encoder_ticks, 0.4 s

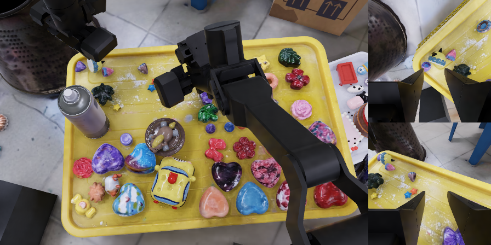R joints 30 107 63 -2 -17 -7, 388 -28 61, 43 58 -69, 72 -68 -12, 35. L joints -16 125 107 -79 4 7, 372 194 67, -14 -3 -99, -38 -92 8, 34. Camera 70 -109 679, 31 8 -95, 24 -97 0
2390,3271,2766,2028,1858,1970,35,1869,3468,3262,1144,2092,2131,34

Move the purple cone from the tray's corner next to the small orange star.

2484,3375,2757,2283,1856,1914,36,1884,3452,3201,1178,2066,2317,34
